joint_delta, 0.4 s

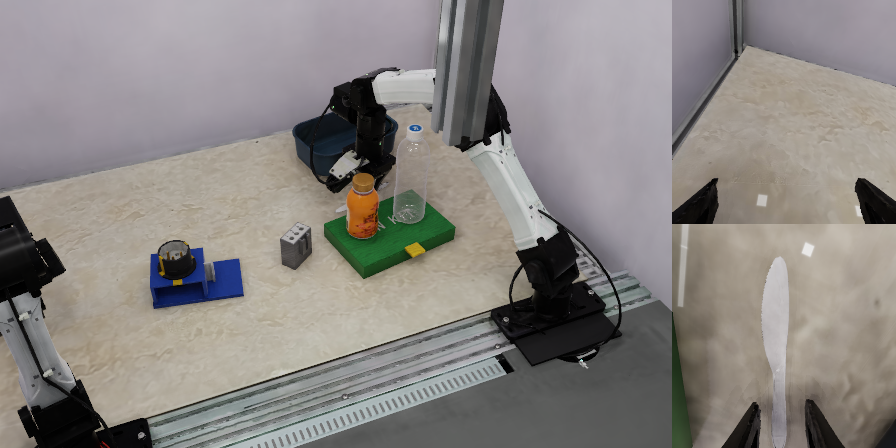R joints 20 136 114 -67 -2 -91, 438 -239 19, 1 4 -100, 94 35 2, 33. L joints 14 90 22 44 13 -10, 384 451 82, 92 -1 -40, 9 -97 24, 94. Camera -643 245 909, 72 -27 -64, -36 -93 -1

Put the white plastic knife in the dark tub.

R494501485509499500499
